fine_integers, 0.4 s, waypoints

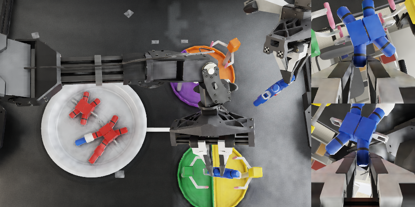R 86 -283 164, -69 -5 -72, 46 -81 -38, 14. L -106 -119 156, -76 -16 -63, -6 -95 31, 14. Camera -160 2 802, 28 0 -96, 0 -100 0
8607,-28306,16415,-26090,-8822,10667,1353,-10601,-11937,15647,26047,-2750,-11921,1352

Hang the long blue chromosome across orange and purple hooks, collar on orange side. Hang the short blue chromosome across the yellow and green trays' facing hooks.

8731,-28639,15762,-26143,-8521,11179,0,-10374,-12343,15693,25641,-2766,-11893,0
